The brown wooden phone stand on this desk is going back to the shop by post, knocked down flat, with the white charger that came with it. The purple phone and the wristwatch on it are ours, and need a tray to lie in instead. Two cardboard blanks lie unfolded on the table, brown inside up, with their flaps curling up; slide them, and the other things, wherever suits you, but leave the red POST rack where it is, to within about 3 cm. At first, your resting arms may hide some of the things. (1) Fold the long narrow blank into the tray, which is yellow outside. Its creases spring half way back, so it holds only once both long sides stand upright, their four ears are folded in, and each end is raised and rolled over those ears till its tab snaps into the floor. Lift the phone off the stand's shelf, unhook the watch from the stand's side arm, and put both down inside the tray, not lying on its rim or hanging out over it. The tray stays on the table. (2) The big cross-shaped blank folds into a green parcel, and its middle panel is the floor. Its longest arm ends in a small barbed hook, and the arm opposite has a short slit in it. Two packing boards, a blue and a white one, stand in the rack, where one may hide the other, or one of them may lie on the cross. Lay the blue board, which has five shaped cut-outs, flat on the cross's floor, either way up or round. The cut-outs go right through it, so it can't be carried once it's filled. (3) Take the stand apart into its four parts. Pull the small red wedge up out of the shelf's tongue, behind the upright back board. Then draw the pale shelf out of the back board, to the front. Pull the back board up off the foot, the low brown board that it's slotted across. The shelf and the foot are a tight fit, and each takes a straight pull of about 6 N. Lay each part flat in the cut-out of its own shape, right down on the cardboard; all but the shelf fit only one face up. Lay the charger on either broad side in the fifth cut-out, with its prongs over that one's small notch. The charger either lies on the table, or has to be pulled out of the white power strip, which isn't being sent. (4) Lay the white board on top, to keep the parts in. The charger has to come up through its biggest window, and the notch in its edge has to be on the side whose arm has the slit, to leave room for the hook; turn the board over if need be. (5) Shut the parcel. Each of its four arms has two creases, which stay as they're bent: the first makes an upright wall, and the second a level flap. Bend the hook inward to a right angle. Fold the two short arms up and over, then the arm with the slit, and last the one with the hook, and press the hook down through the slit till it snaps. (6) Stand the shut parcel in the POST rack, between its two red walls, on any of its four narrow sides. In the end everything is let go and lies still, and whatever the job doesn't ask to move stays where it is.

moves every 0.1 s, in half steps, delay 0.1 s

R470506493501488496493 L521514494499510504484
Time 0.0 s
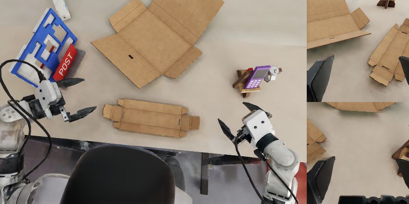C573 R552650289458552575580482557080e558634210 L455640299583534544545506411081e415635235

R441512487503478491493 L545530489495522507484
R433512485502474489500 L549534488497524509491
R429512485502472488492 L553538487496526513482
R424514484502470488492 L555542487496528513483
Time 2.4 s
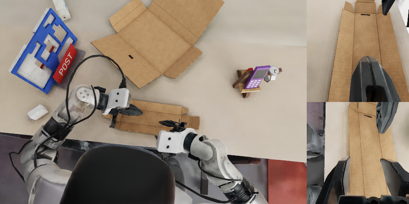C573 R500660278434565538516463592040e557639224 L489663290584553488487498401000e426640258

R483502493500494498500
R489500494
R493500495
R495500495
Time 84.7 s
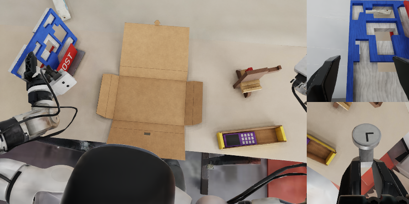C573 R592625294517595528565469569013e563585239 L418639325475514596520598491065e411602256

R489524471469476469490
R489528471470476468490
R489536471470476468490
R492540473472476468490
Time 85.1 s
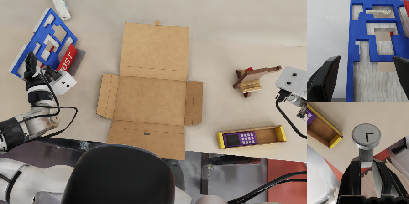C573 R590630288529595513551473582013e563585236 L418639325475514596520598491065e411602256

R492544475472474468490
R492544475474474468490
R492546475472474466490e505516505
R492546475472474466490
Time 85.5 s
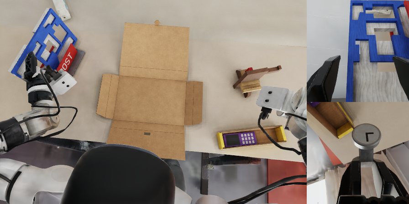C573 R588638281543590501536481592013e564586236 L418639325475514596520598491065e411602256

R489542482476474467490
R488536486478472467490
R489546482477474469490
R491548481477474471490
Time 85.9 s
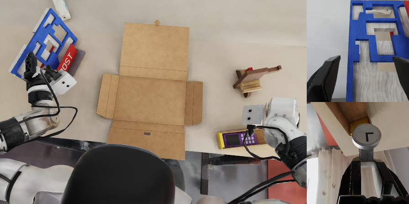C573 R587647276559581493521493598013e564588239 L418639325475514596520598491065e411602256

R494532491487482480490
R495530497494488487490
R496530501496490490490
R494532501495490493490e501528518
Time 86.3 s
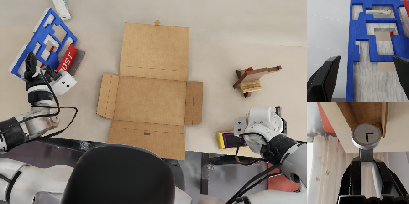C573 R586654273568573491513501599013e564591244 L418639325475514596520598491065e411602256

R495526505499492496490e504526510
R496520513504494497490
R497514517506494499490
R496516515504496499490
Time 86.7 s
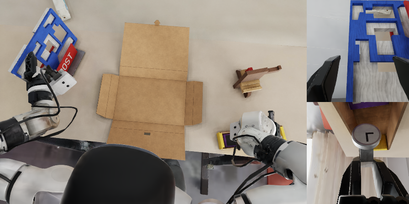C573 R586659272570571490510503599013e564595246 L418639325475514596520598491065e411602256

R495518509
R495518507
R497516507
R497510509
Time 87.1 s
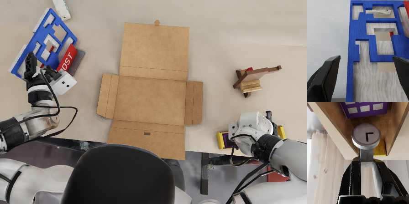C573 R586661272570571491510503599013e564597247 L418639325475514596520598491065e411602256

R495506509
R495502507
R495502505
R497502505
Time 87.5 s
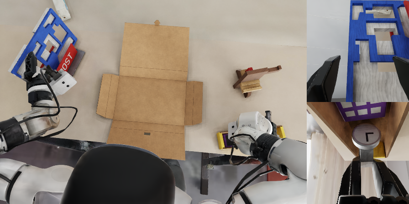C573 R586662272570571491511502599014e563597248 L418639325475514596520598491065e411602256

R497504505
R497502505
R497502505
R497502505
hold
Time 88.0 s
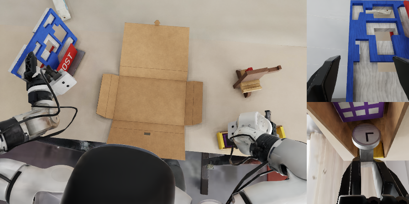C573 R586662273570571492510501600014e564597248 L418639325475514596520598491065e411602256

hold
R498502500500498500514 L488502526502500500500
L477506555504500497500
L480500554
R502498500500500500506 L482496554
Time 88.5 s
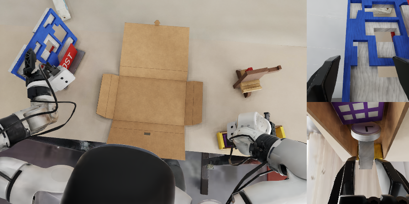C573 R586663273570571493508502600025e564597248 L415641329474514596521597491065e411604257

R502498498500500500505 L485496555
R494476499 L490496548
R486454500 L491494532
R480444499 L494492513
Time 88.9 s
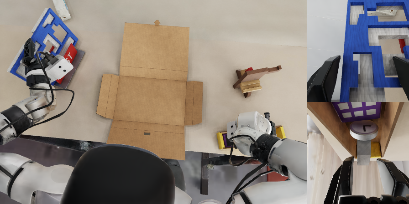C573 R585660274570571494508501600030e564596247 L413642337475514596522597491065e413607260

R479448495 L497490509
R484464501506508509500 L499490504504500499467
R489480508515514520500 L499490504504500499467
R490494516523518529507 L501492504504500499460
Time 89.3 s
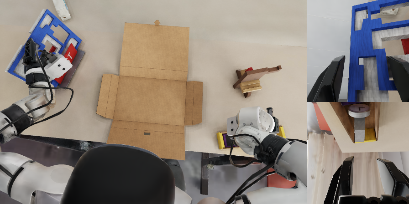C573 R582652274568573494510499600030e563591244 L413642338475514596522597492045e413607261

R492496526527518530507 L501490504504500501464
R492498528530516532507 L495466505502500502476
R492500528530516532500 L493440505502500500495
R492498528530518534505 L492426503
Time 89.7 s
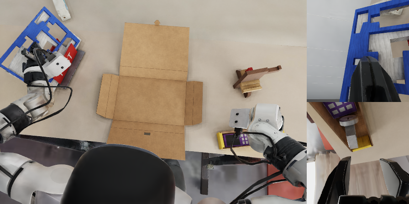C573 R581652277554584499522487597038e565591239 L411638338474512596521598494000e413606260

R491498530530518534500 L496430503
R493496530530518534506 L494434501
R491498530530518532500 L494432501
R493496530530518532506 L523448490
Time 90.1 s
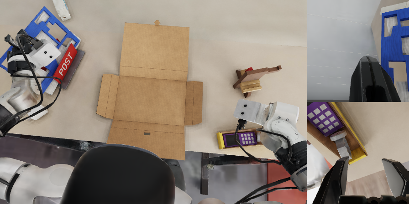C573 R580652281538592509535477591045e566591235 L410624339475511596521598494000e412599257

R493496530529518530500 L554462481
R494494523522512523500 L554484481
R494494523524512522500 L557498478491506495500
R494494525527514526500 L567512477484512490500
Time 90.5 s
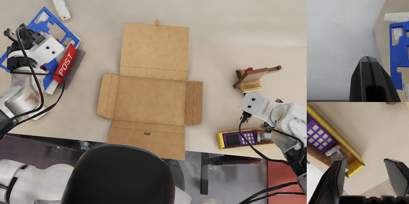C573 R579652285525595519547471583049e566592233 L417617337475512596522597493000e412597256

R495494521520512521500 L556512485487512492500
R494492523522512523506 L555524487480516489500
R496492525527514526506 L557534487473522484500
R495492529531518531507 L570538484468528481500
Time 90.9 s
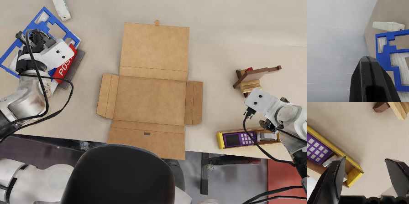C573 R578652287515595529557468576053e567592231 L426620334483522596526595483000e412596256

R493490534532520533500 L572538484468530479500
R493490534532520533506 L572538484468528481500
R495488533534520533500 L572538482468528479500
R495486533534520533505 L572538482468528479500
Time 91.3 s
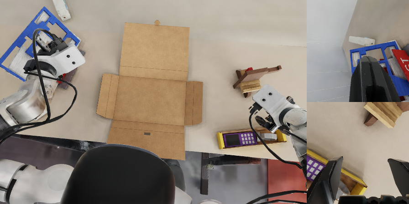C573 R577653292501591542570469564060e567593230 L437626331502540592531587461000e412596256

R497488531534520533500 L574538482468530479500
R497488531534520533505 L572536484470530479500
R499486531534520533500 L572536484470530479500
R499484533534520533506 L572534484470530479500
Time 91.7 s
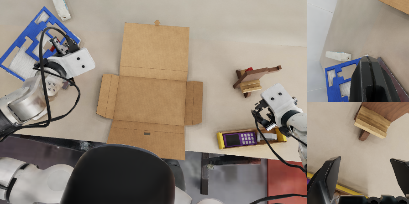C573 R576653295490581557582474551066e567594229 L449632328522555581533574441000e413597257

R498484535534520533500 L570536482468528481500e507530527
R500484535534520533505 L568534483468528481500e509532529
R501484532534522533500 L568526485472528480500
R503482532533522531505 L567518489474526480500
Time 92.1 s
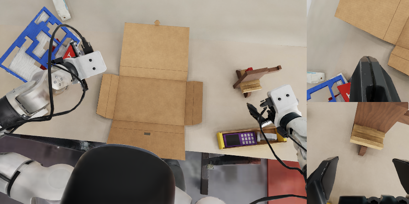C573 R574653300482568571591484539072e568596231 L461640325541565563529556423000e414601262

R505480532533522531500 L568526485472528480500
R507480531533522531506 L568530483470528481500
R509480531535524531500 L564532481471528483500
R510480523526518520500e504526497 L568530481470530481500
